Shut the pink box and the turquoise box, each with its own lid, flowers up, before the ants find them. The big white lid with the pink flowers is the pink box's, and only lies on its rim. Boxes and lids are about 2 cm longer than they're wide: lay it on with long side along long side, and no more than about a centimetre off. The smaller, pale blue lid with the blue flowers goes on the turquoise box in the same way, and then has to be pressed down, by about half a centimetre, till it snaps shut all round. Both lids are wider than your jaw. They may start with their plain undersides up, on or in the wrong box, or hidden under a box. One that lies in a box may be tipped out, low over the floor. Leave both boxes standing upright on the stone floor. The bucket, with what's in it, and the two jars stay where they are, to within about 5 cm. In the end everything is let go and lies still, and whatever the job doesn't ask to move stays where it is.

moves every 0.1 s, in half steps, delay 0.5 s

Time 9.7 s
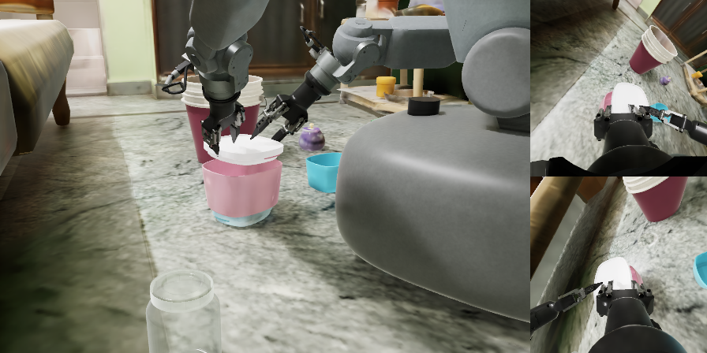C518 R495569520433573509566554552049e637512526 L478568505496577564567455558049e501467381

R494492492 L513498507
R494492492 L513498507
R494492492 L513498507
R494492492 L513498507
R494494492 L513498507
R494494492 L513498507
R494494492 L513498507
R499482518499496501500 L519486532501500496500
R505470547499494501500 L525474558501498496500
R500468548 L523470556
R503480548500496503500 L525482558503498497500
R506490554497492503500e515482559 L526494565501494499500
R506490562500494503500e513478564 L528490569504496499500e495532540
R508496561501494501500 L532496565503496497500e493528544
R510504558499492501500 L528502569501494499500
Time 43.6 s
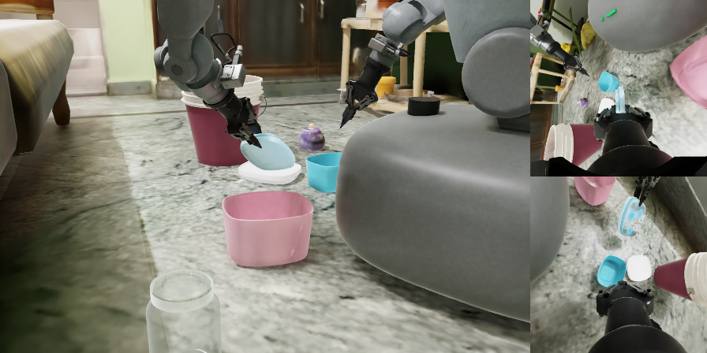C518 R551571569455589507426458552000e660456586 L496569523546568557467573440024e472440434

R514490511503500500500 L549494542510510490490
R517486517 L560496550511512489490
R511492508 L533500529507508493490
R511492508503500497500 L533506529507508493490
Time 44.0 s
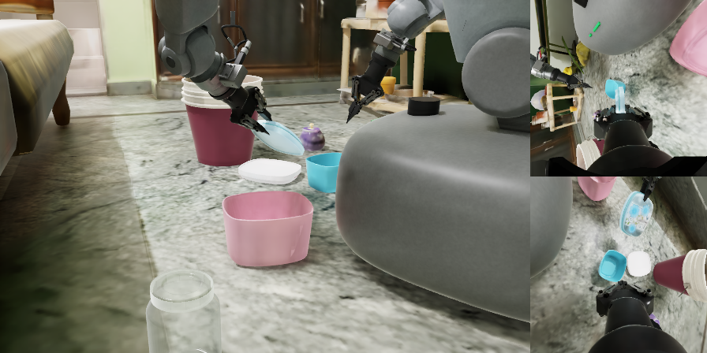C518 R555569572456590509425458551000e663453586 L503562528554561558462579452024e473440436

R514490511 L541512541508508491490
R517486514504498499500 L558514549510510490490
R513492510 L534508531506506494490
R513492507503500497500 L530510529506506494490
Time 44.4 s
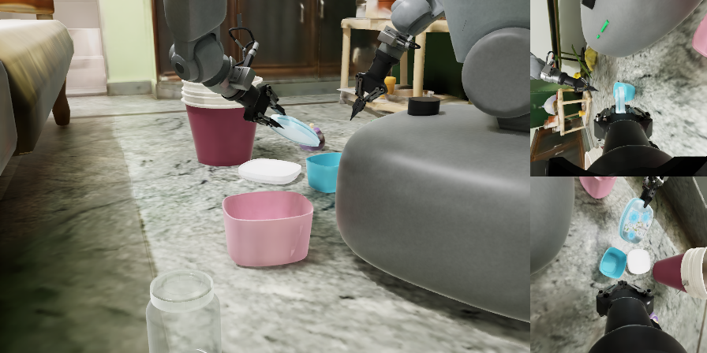C518 R558567574457590510425458551000e666452585 L513560536562553557464584460024e474445442

R516490510 L540510539508508494490
R516488513504498499500 L554512545508510491490
R513492510 L533508532506506494490
R510494507 L521510527506504497490
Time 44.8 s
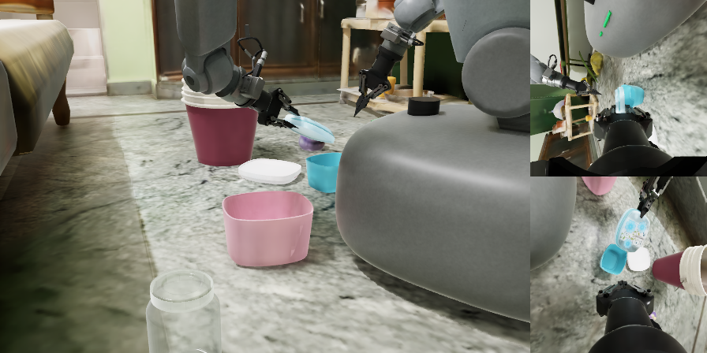C518 R561565576458590512424458549000e668450585 L522562544568547556467588467024e478452451

R509494508 L523508525507504496490
R509494508501500499500 L527506524506504494490
R506494506 L519506518
R504496504 L513504515503502497490
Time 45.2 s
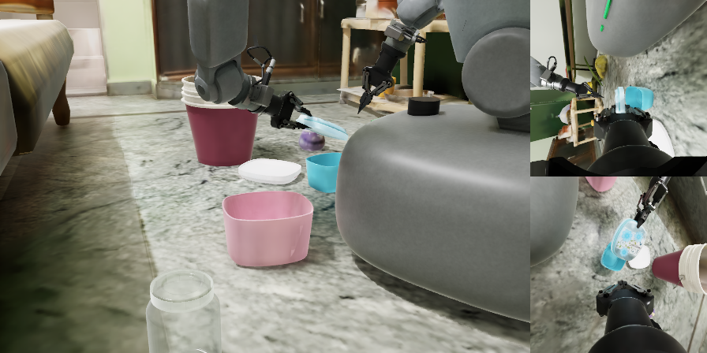C518 R564563578459590514423458548000e670448584 L531564551573540555470591473024e482458458

R504496504 L514504514
R504496504501500499500 L513504510501502499490
R503496503e507506496 L509502508501502499490
R501498501e508506494 L510502510503502497490e514508520
